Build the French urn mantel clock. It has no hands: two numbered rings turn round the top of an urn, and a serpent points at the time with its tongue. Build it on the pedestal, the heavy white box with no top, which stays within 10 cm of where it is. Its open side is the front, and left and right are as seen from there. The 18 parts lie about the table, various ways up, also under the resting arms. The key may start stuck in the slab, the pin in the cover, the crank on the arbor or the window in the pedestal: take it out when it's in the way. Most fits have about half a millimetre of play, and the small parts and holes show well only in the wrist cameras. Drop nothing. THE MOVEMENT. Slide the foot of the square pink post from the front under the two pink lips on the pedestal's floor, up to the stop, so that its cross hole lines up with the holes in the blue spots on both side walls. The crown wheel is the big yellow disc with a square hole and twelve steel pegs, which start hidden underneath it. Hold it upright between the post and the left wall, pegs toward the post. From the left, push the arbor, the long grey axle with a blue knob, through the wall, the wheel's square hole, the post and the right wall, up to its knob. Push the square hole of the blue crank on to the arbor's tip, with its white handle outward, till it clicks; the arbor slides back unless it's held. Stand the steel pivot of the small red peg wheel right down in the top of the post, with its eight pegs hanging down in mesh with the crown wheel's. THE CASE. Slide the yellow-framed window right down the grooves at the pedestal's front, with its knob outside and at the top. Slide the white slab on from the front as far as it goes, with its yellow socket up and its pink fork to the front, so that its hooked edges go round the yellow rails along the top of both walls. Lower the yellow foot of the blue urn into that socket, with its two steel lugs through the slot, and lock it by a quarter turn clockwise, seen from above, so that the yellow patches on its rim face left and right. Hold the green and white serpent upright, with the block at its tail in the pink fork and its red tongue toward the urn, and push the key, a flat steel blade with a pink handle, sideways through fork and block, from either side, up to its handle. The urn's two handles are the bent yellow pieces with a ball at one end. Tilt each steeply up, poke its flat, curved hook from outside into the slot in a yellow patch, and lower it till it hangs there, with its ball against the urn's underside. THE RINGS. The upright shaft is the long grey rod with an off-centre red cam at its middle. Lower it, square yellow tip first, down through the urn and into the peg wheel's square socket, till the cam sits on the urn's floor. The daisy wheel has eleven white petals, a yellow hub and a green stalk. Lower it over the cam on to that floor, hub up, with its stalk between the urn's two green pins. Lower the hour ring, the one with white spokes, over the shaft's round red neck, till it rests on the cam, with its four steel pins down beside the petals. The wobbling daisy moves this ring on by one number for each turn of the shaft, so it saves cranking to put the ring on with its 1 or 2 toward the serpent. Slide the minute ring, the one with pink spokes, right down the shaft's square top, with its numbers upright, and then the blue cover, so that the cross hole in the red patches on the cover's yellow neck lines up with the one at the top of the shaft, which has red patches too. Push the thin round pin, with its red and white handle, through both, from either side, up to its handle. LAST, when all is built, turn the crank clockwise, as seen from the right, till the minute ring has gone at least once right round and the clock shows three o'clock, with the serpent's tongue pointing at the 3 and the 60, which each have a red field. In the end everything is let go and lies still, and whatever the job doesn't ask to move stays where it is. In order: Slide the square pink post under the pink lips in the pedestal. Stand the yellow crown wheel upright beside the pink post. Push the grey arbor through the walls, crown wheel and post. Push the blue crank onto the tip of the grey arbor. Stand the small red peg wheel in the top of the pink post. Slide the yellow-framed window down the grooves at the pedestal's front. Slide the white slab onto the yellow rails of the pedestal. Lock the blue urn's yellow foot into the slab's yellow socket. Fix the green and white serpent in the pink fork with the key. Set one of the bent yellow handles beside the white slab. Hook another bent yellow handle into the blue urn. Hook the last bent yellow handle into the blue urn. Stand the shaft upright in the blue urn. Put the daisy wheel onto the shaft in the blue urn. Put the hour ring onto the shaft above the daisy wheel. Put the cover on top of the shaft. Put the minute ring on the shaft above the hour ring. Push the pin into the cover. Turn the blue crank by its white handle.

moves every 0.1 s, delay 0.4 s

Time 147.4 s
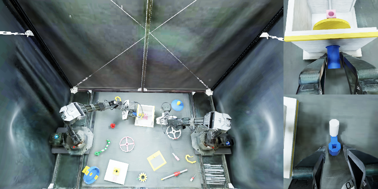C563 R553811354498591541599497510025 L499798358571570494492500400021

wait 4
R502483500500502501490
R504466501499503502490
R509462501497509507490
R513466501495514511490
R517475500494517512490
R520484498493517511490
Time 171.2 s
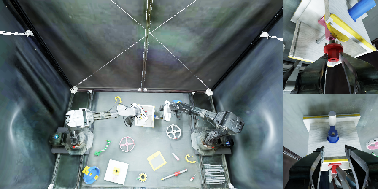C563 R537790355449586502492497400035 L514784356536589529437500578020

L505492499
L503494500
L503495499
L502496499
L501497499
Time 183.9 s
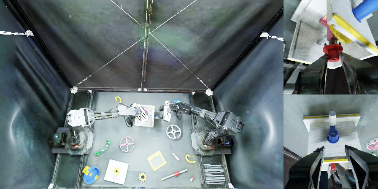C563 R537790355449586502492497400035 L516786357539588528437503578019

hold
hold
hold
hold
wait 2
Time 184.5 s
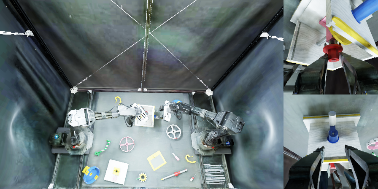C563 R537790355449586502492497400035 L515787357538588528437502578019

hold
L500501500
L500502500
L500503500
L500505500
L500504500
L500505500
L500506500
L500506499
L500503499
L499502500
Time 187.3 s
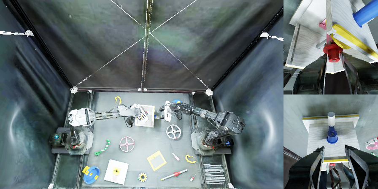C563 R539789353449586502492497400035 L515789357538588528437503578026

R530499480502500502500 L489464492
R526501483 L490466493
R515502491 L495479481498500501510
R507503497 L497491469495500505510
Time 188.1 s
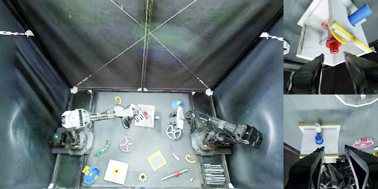C563 R555783342443582505493501400035 L510781350535590526437502578037

R501504500 L503496462495501506500
R501503500 L506498460494501507500
R501502500 L508497463495502506500
L513499465495502506500
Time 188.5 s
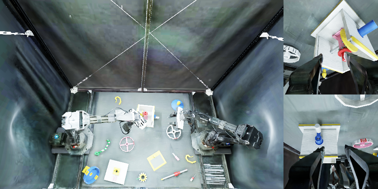C563 R556784341443582505493501400035 L509781339528594520437502578040

L519501466495501505500
L520501469496501505500
L522503468496502504500
L524504468497502504500
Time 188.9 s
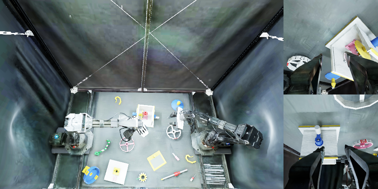C563 R556784341444583505493501400035 L510782325519597513439502579040

L523504470497502503500
L523505469497502502500
L523507469497502502500
L522506471497501502500
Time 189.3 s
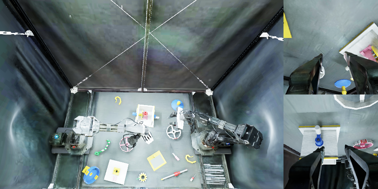C563 R556784341444583505493501400035 L516785314512599508441501580040

L520508470497502502500
L518509469497502502500
L517508470497502502500
L512503480
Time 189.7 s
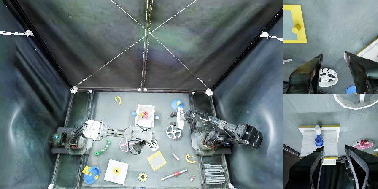C563 R556784341444583505493501400035 L523789303507600504443501582040

L509500484498501500500
L509499487
L508499486499501500500
L507498487
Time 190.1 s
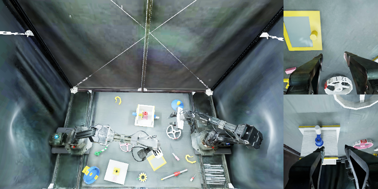C563 R556784341444583505493501400035 L528794294503600502445500583040

L506496488498501500500
L506495491
L505496492
L506495493
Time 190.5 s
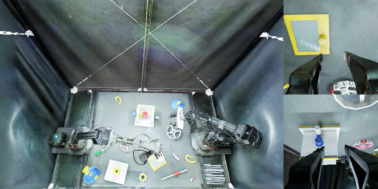C563 R556784341444583505492501400035 L530798288501600501446500584040

L505494492499501499500
L505493493
L505491496
L504491498
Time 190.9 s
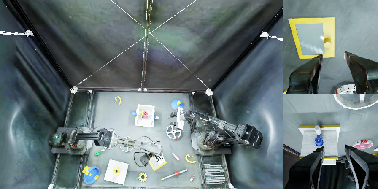C563 R556784341444583505492501400035 L531800285499600500446500584040

L504490499
L504491499
L504491500
L504490499
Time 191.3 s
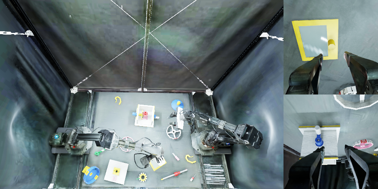C563 R556784341444583505492501400035 L532801283498600499447499585040

L503492500
L502494500
L502494501
L501496500
L501496500
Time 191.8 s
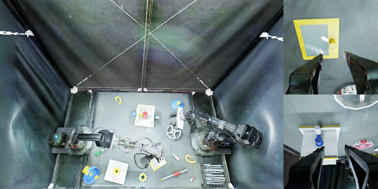C563 R556784341444583505492501400035 L532800283499600499447500585040

L500497500
L500497501
L501496500
L500498501
L500497500
L501497500
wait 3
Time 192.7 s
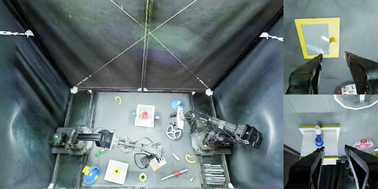C563 R556784341444583505492501400035 L532799282499600499447501585040

L499511500
L498520500500501500500
L497522500
L496521500
L496520500
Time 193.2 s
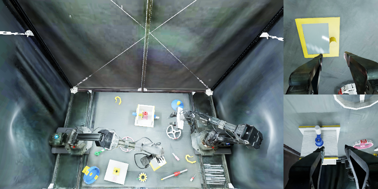C563 R556784341444583505492501400035 L533799282500600499447501585040

L495519501
L496517501
L497516501500502501500
L497516501
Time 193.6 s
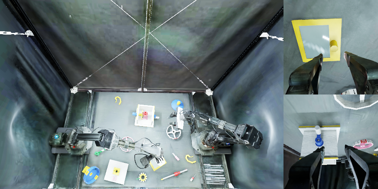C563 R556784341444583505492501400035 L533804282501600498447502585040

L496516499
L495515499
L495516500
L495515500501500503500
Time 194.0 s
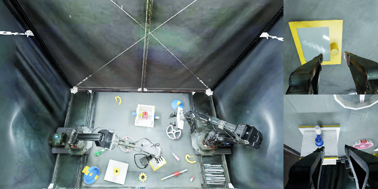C563 R556784341444583505492501400035 L533807282502600498448502585040

L495513500501500503500
L495512501501500503485
L496512501501500503485
L496512501501500503491
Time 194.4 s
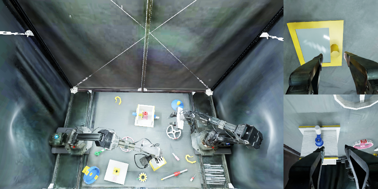C563 R556784341444583505492501400035 L533809282502600498448503586040

L496513500
L498510500
L499506501
L499502499
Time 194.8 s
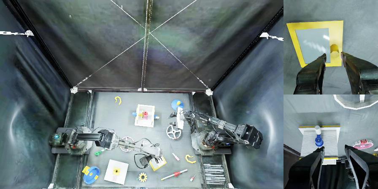C563 R556784341444583505492501400035 L532809282502600498448502586025

L499501499500500500482
L500501499500501500482
L500501499499500500492
L499501499500500500492
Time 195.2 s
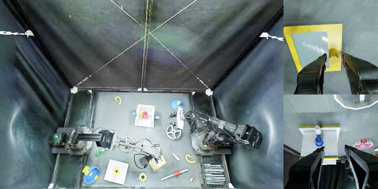C563 R556784341444583505492501400035 L532812283500600499448501586025

L499501499500500500492
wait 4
L497485504502501500490
L495470509505502501490
L489460522511503501490
L487452532516505500490
L483453539519506500490
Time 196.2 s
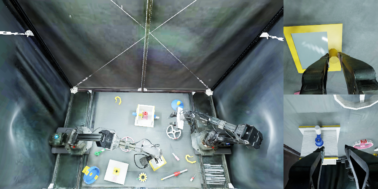C563 R556784341444583505492501400035 L532812283500600499448501586015

L480458541521506501490
L479459542522506501490
L479460541522506501490
L479460540522507501490
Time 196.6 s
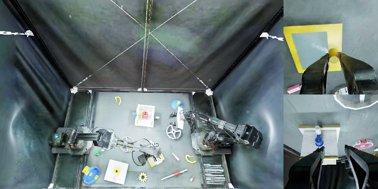C563 R556784341444583505492501400035 L527803291497599513452487587015

L479459541522507502490
L479458539522507502490
L478458538522506502490
L479458537522506502490
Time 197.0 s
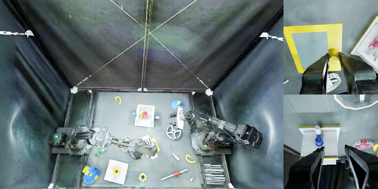C563 R556784341444583505492501400035 L519792304496592538458464583015

L480458535522507503490
L481459534522506503490
L483460532523506503490
L486461528523506504490
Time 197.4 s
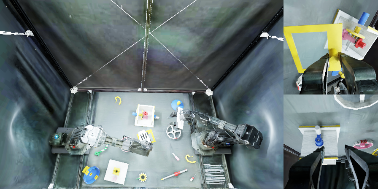C563 R556784341444583505492501400035 L512780318496579561466442574015

L488463527523506504490
L491466524523506505490
L494468521523507505490
L501474518522506506490
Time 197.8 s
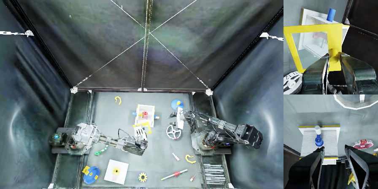C563 R556784341444583505492501400035 L506770327498564577472426561015

L506480515522506507490
L512490512521505508490
L515501510519504509490
L515505508516503508490
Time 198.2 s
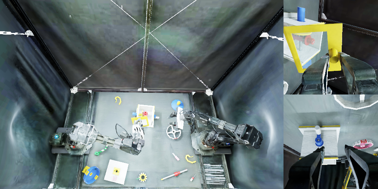C563 R556784341444583505492501400035 L503758336502539592481410539015

L513504506513502507490
L511502507511501505490
L509502506509501504490
L508502507508501504490
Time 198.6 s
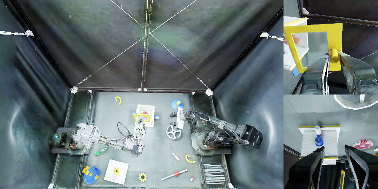C563 R556784341444583505492501400035 L507755339506519598490403520015

L508501507508501504490
L508501507508500504490
L507500506507500503490
L504499506505499502490
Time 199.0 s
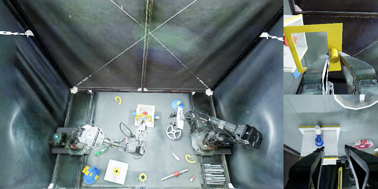C563 R556784341444583505492501400035 L510757340508510599495401511015

L503498506504499502490
L501497506503499501490
L500497506
L501497506
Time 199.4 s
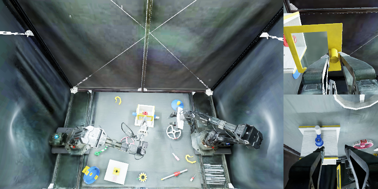C563 R556784341444583505492501400035 L513759340510504599498400504015

L501496505
L501498505
L500499502
hold
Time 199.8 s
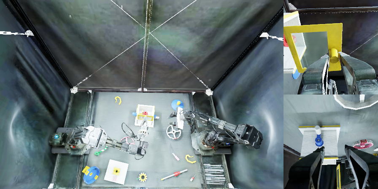C563 R556784341444583505492501400035 L513759340510503599499400503015

hold
hold
L500503500
L500506500
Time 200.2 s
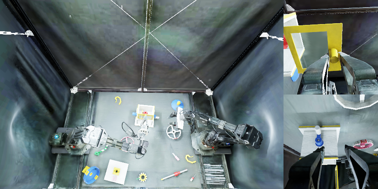C563 R556784341444583505492501400035 L513758342509501600499400501015

L501506500
L500507501499500500490
L500508501
L500507501
L499505500
L499503500
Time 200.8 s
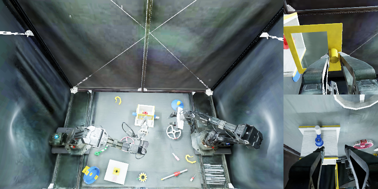C563 R556784341444583505492501400035 L513759342509501600501400501015

L499503500
L499502501
L499502500
L499502500
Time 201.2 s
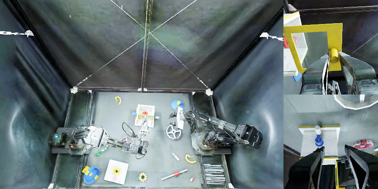C563 R556784341444583505492501400035 L514761342509501600501400501015

hold
hold
L499501501
L499501502
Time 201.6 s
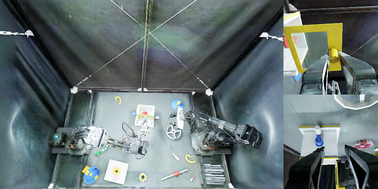C563 R556784341444583505492501400035 L514761342509502600500400502015

hold
hold
hold
hold
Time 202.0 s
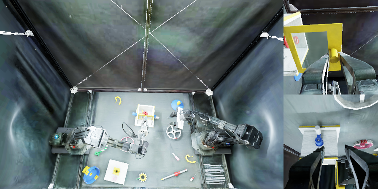C563 R556784341444583505492501400035 L513761342509502600500400502015

L500500500
hold
L500501500
L501501500
L500503500
L500503500
L500503500
L500504500
L500505500
L500504500
L501504500
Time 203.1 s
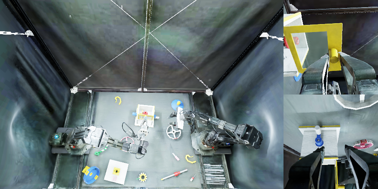C563 R556784341444583505492501400035 L513762342509502600499400502015

L500504499
L501504499
L501504499
L500503500
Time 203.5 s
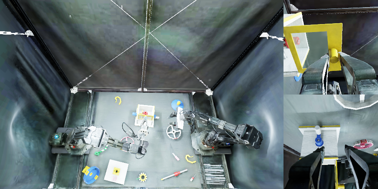C563 R556784341444583505492501400035 L513762342509502600499400502015

L500503500
L500503500
L500503500
hold
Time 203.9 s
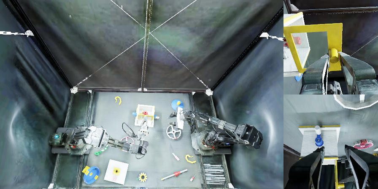C563 R556784341444583505492501400035 L513763342509502600500400502015

hold
hold
L500503499
L500505500
L500506499
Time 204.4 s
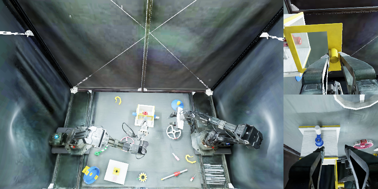C563 R556784341444583505492501400035 L513764342509502600500400502015

L500506499
L500507500
L500508500
L500508499
L500507499
L501510499
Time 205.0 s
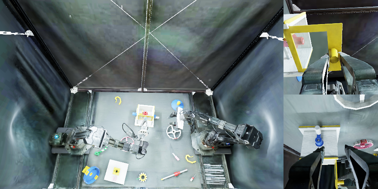C563 R556784341444583505492501400035 L513766342509501600500400501015

L500513499
L500515500
L500516499
L500518499
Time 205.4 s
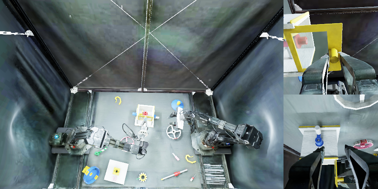C563 R556784341444583505492501400035 L513768342509501600500400501015

L499517500
L500517500
L500518499
L499519500
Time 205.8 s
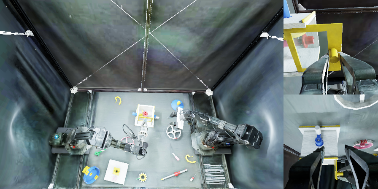C563 R556784341444583505492501400035 L513772342509501600500400501015

L500518499
L500513499
L500510499
L499510500
